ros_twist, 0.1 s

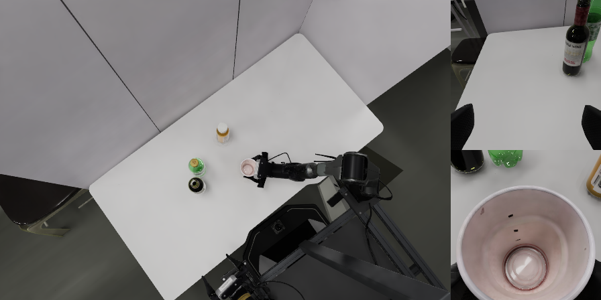R 330 16 53, 57 56 -59, 70 -71 0, 63. L 114 334 253, 85 14 -51, 7 -99 -15, 99. Camera 257 195 1397, 14 -11 -98, -60 -80 0

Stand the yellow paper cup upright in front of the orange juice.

right_twist: {linear: {x: -0.001, y: 0.002, z: 0.005}, angular: {x: 0.00, y: 0.00, z: 0.00}}
right_gripper: {position: 0.062}
left_twist: {linear: {x: 0.000, y: 0.000, z: 0.000}, angular: {x: 0.00, y: 0.00, z: 0.00}}
left_gripper: {position: 0.099}
